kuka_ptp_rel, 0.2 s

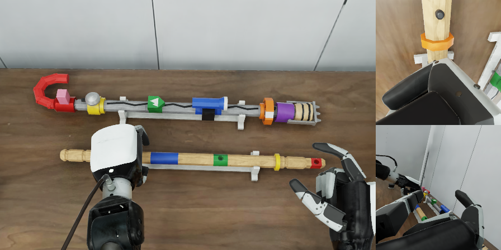R joints 2 -5 -2 -24 8 11 -3, 415 -181 193, 50 84 21, 80 -54 26, 56, tips -10 118 183, -8 193 178, -16 124 109, -30 128 112, -51 130 118. L joints -21 -15 1 -9 100 16 -43, 493 93 36, 16 -36 -92, 98 -2 18, 46, tips 50 127 170, 46 192 165, 39 129 100, 54 130 101, 76 130 103. Camera 150 8 844, 46 0 -89, 1 -100 0

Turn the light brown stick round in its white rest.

R: GRIP(54.1)
L: PTP_REL {A1 0.22, A2 -0.04, A3 0.01, A4 0.68, A5 -0.22, A6 0.02, A7 0.86}
L: GRIP(44.1)
